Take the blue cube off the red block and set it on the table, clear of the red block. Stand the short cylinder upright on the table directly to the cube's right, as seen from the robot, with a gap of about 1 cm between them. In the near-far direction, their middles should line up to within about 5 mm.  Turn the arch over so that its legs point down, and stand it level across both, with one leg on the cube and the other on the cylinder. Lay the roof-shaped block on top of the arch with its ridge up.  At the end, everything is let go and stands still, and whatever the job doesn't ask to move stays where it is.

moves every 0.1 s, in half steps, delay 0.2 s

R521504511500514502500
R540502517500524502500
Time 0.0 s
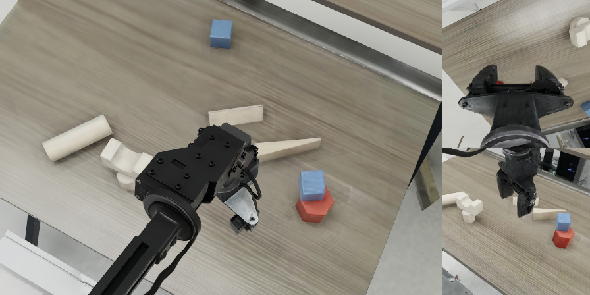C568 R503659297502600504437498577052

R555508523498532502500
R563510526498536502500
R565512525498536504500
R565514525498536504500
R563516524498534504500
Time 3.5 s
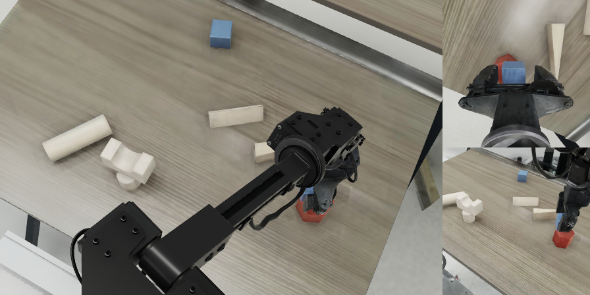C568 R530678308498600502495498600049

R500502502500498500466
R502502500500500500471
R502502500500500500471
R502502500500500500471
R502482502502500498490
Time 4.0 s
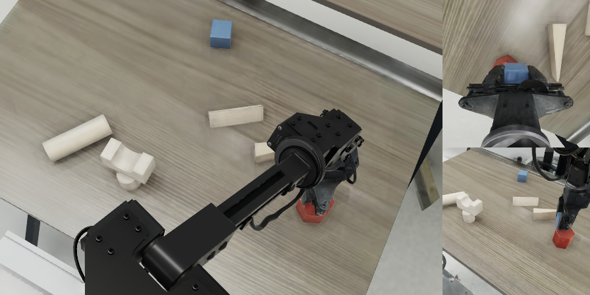C568 R530679308498600501495498600030

R503462504
R474460501500510500490
R444468497500522500490
R458474501502514498490
R448492497500514498490
R436502494501524496490
R444500495501516496490
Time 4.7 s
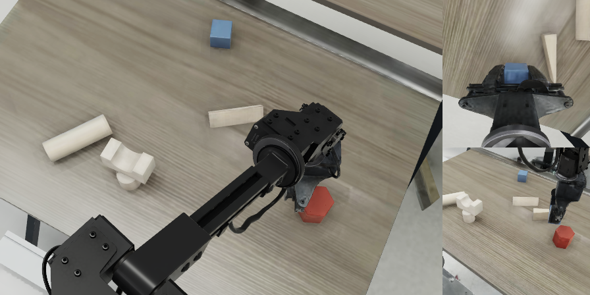C568 R523675307497600501511499599030

R446502499502514496490
R438508496502522496490
R442506494502518498490
R442508496502516498490
R438514496502522496490
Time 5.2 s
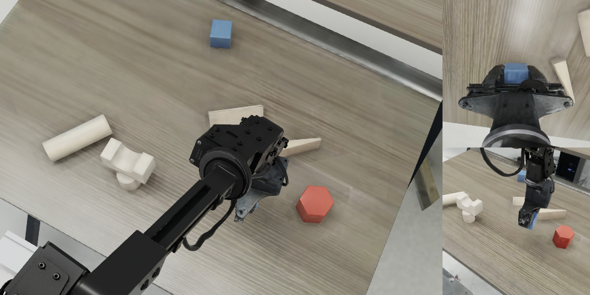C568 R509678304497600500529501596030

R442514496502516498490
R456516498502510498490
R468520500502512498490
R472522498500510500490
R476518497498508500490
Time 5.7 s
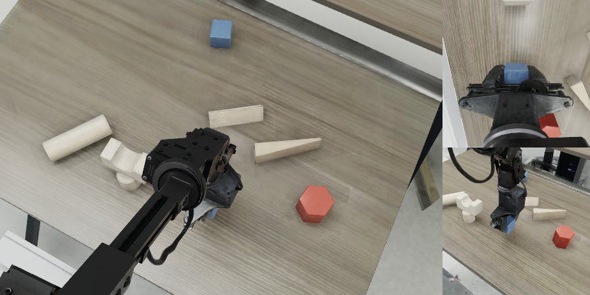C568 R496683302499600500548500588030

R482514498500506500490
R488510500
R494512501
R496514501
R496516499
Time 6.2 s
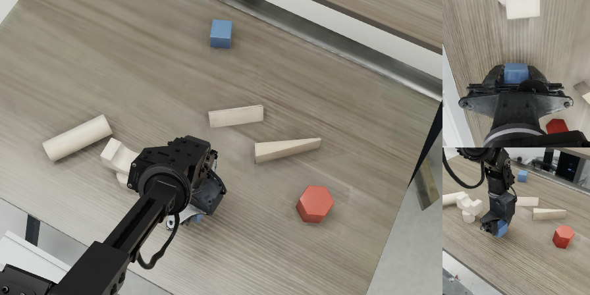C568 R493685302499600501552500586030

R498516500
R498512500
R498506500
hold
hold
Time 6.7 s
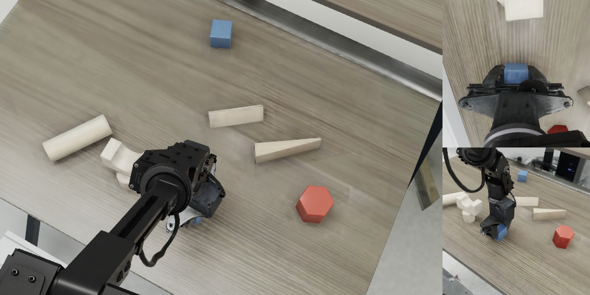C568 R493688302499600501552500586030

hold
R498504500498500498490
R496506499497500496490
R498504500499500496516
R498504500500500498516
R498504500498500500513
hold
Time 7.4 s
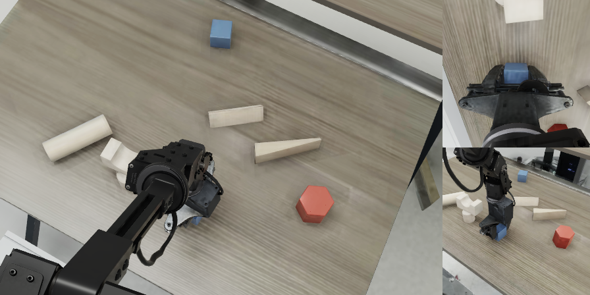C568 R493689302501600500553499585037

hold
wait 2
R502484502502498500508
R503468504502496500508
R501458506504500501505
R499452508
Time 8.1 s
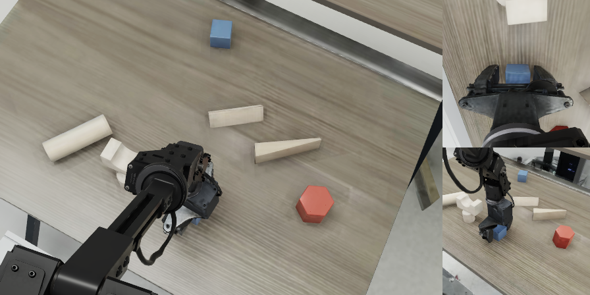C568 R492689301501600499552500585049

R499448508512502516500
R497448508516500528500
R494448511520502533500
R490452515518502533500
R481460520518500533500
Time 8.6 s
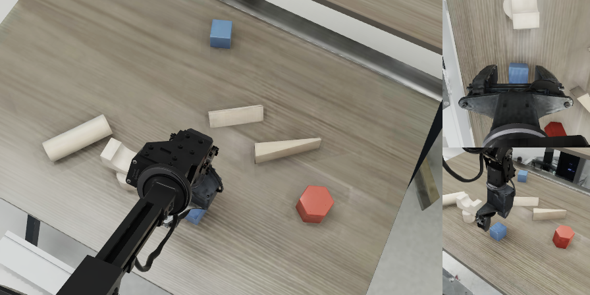C568 R490678303485599506549503587051

R475470523518500535500
R469476524516498534500
R468478526516498534500
R468480528518498535500
R471488524514498530500
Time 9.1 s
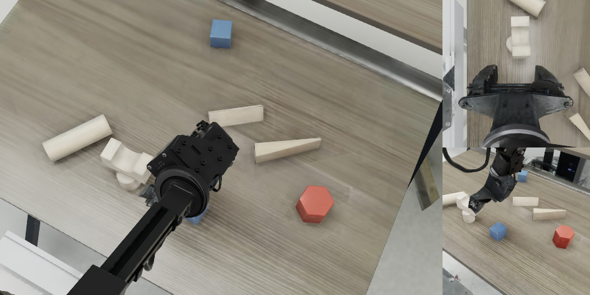C568 R483672308459590518547504588051

R482492516510498519500
R482498512508498519500
R482502512507498521500
R483506508506500519500
R485506506504500517500
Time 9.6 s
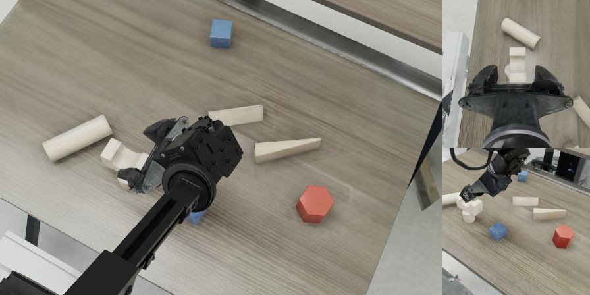C568 R477670313441577526544504590051

R493502505505500511500
R498508500
R500510500
R502514502502502500500
R504510502
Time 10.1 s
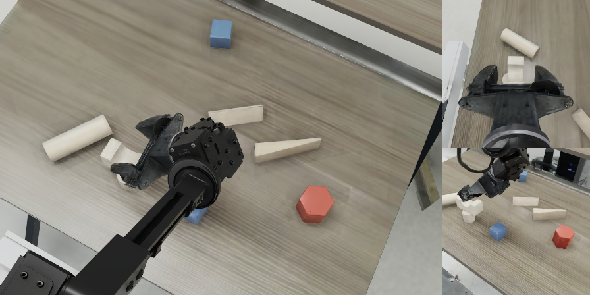C568 R474671315435571527543505590051

R502504500
hold
hold
hold
hold
hold
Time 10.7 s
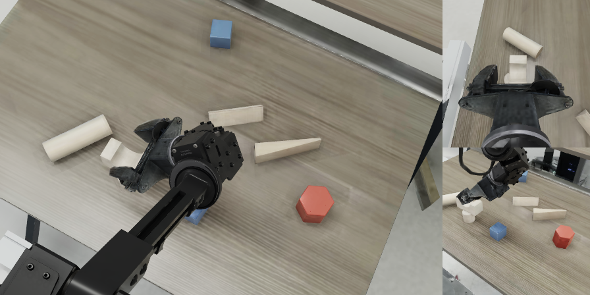C568 R474672315434570527542505591051

hold
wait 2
R500512500
R500522500
R499536496
R499544496
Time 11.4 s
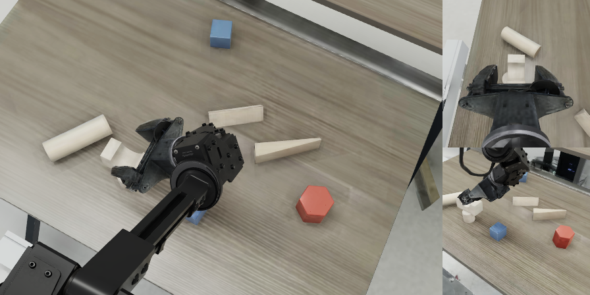C568 R474674315434570528543504590051

R499536496498500500494
R498522498496500501494
R500508500498500500460
R500504500500500500460
R500500500500500500467
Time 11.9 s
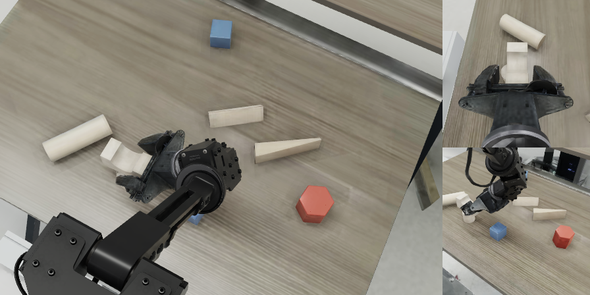C568 R474681314434570528543505590040

R498500500500500500472
R500500500500500500472
R500500500500500500472
R500478502
R500460502
R501462506496498483490
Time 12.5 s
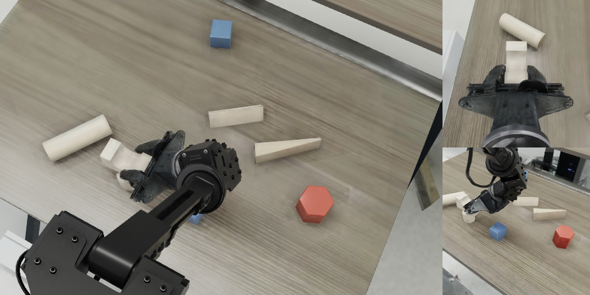C568 R474681314434570528543505590029

R501466508490496466490
R500470516491496461490
R497474520491494462490
R497480522487494464490
R495488520482496465490
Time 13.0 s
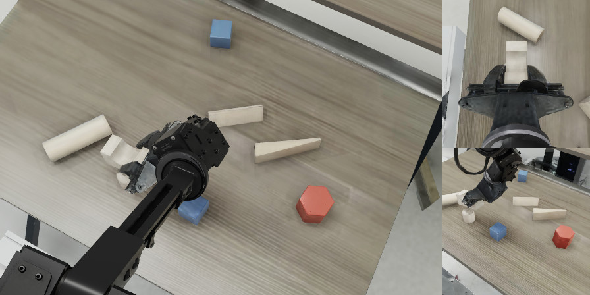C568 R475676314449584519546509588029

R495490522485494464490
R497492524485494464490
R499494524485496464490
R497498522482496465490
R497498522482496465490
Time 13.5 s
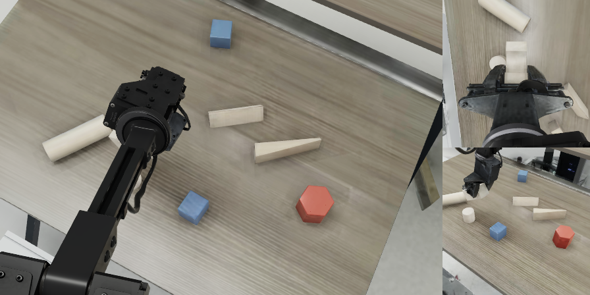C568 R478673320480598507549504587029

R497498522482496465490
R499500522483496463490
R499502522483496463490
R499504522481498463490
R499504522481498463490
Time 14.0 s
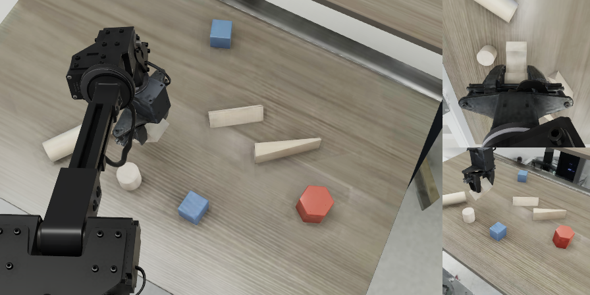C568 R480673324510599491550503586029

R499506522483498463490
R497506522483498463490
R497508520483498463490
R498512518483498463490
R498516512481500463490
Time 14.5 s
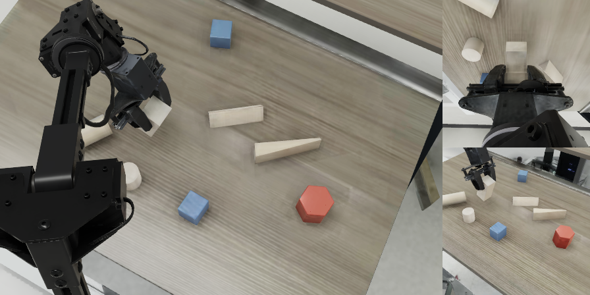C568 R481674329540588475551501586029

R497518508483500463490
R496512503489498478490
R494510501495498491490
R496508501
R498508502
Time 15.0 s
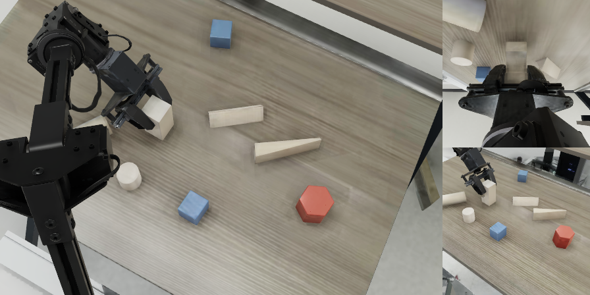C568 R481678331559572464551500586029

R498510502
R498512502
R498508502
R498506502
R498504502
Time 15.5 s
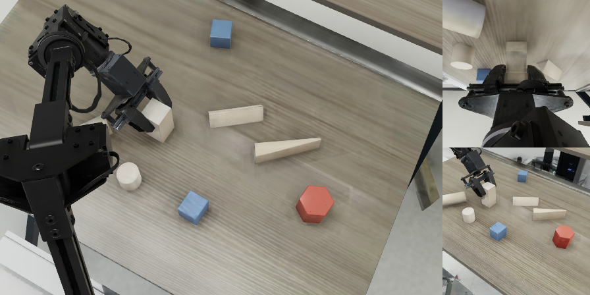C568 R481679330560571463552500585029

R498504502
R498504502
R498504504
R498504502
R500502500
hold
R500502500500500500516
R502504498500500500516
R502490500500500500522
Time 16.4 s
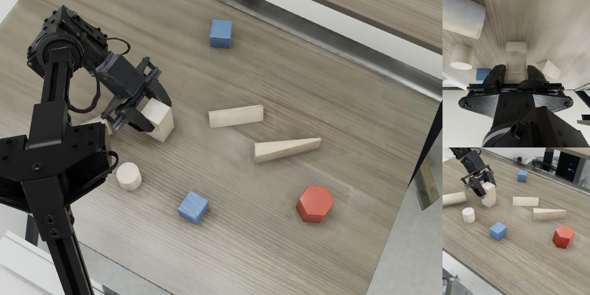C568 R481679331561571464552499586029

R502466502502500502511
R502456502502500502505
R502454500
R502446500
R502444500
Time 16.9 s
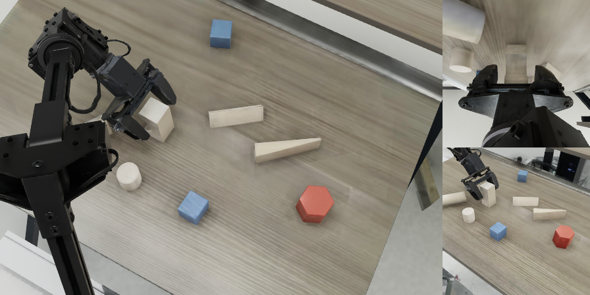C568 R481679331561571464551500586051

R495448489508500515500
R491454477516500528500
R486460466522500535500
R485472458522500533500
R486480454522500533500
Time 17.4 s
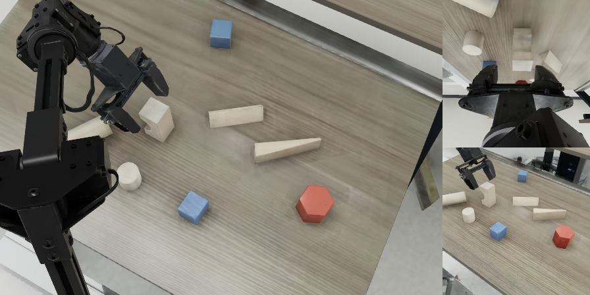C568 R479671328552579468551501586051

R484484456522500533500
R486490456522500533500
R486496456522500533500
R489506460522502531500
R492512467522502529500
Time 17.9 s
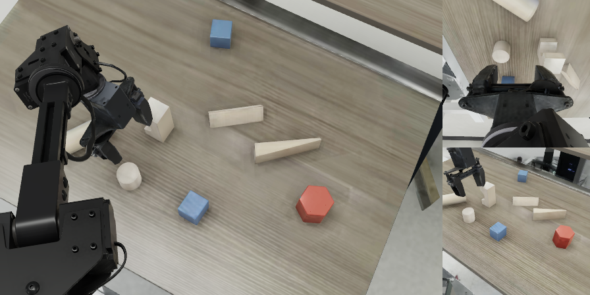C568 R473672318527595483551501586051

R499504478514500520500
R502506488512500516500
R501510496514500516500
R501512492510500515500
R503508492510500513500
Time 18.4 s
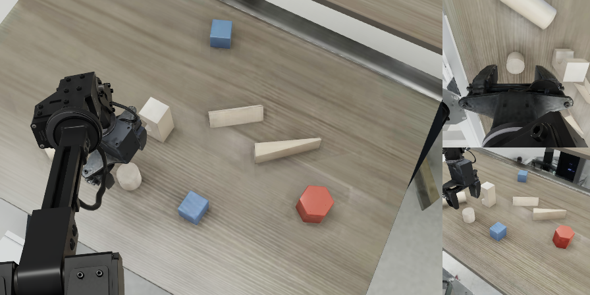C568 R471677313507600495551500586051

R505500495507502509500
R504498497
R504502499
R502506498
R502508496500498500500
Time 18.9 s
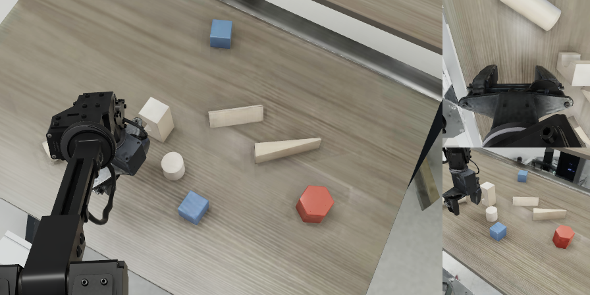C568 R471681312500600500553500585051

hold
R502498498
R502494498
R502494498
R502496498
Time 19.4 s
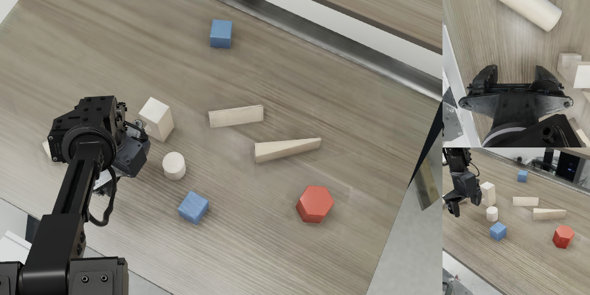C568 R471682312500600500553500585051

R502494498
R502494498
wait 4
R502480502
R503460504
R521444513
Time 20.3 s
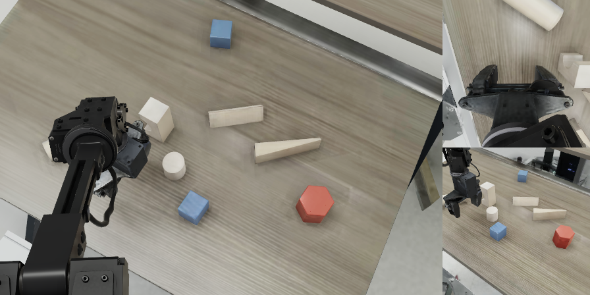C568 R471682312500600500552500586051

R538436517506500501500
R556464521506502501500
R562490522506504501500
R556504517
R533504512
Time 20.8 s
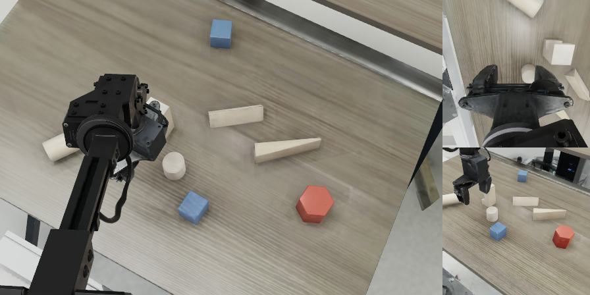C568 R480672315500600502550498587051

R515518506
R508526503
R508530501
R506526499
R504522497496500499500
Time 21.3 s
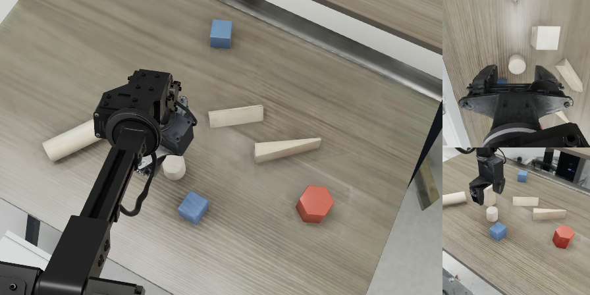C568 R486675316500600503551497586051

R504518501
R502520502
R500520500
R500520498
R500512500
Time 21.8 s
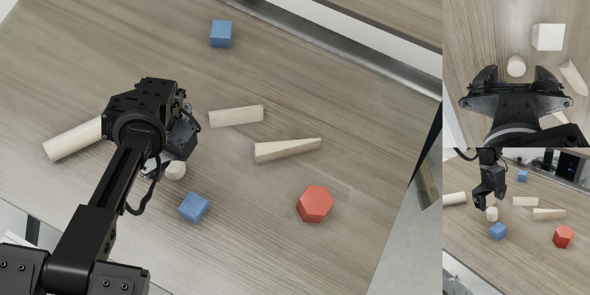C568 R486679316500600502552498586051

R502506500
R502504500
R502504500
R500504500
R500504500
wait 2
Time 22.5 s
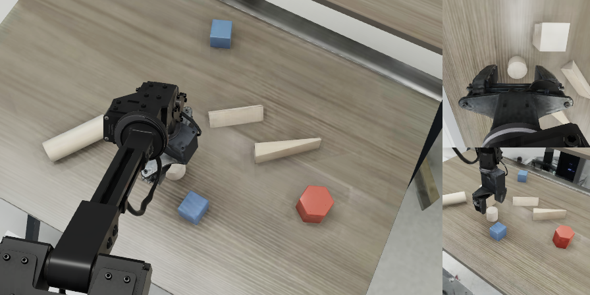C568 R486680316499600502552499586051

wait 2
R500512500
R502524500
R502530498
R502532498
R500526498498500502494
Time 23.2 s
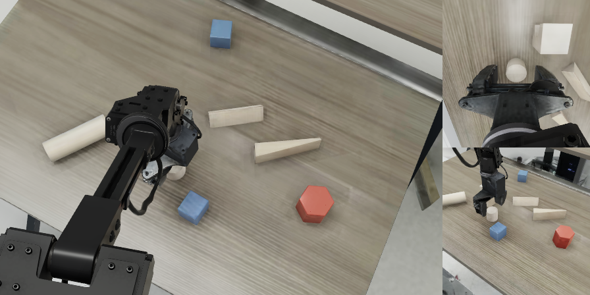C568 R486683316500600502552498586051

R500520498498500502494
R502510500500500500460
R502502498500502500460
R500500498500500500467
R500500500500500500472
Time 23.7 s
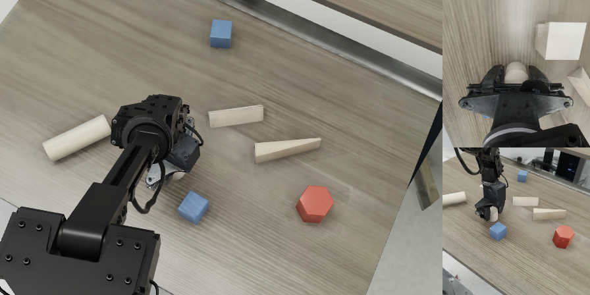C568 R486688316499600502551499586031

R500500500500500500472
R500500500500500500472
R500480502
R501462504502500500490
R503442504
R504428502
R513410494
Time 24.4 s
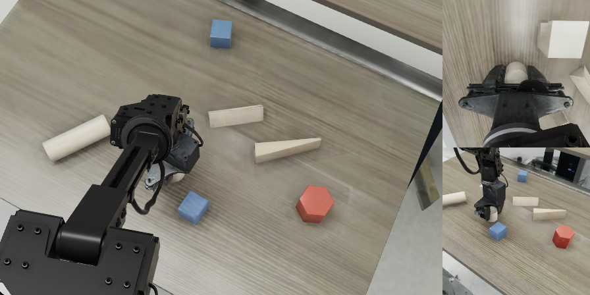C568 R486685315499600499551501586029

R518398482
R530416468
R536438458504504499490
R534456454
R538482453
